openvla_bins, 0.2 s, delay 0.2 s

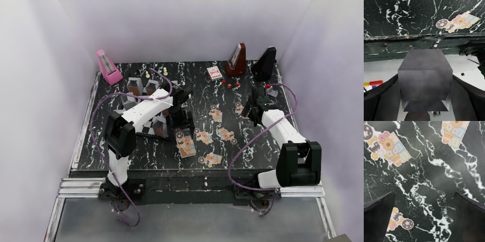R 358 -12 970, 36 -4 93, 84 45 -30, 88. L 10 73 885, 24 69 68, 97 -25 -9, 62. Camera 956, -3 -48 -88

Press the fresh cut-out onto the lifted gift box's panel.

147 124 139 128 134 140 255 113 122 123 144 125 130 166
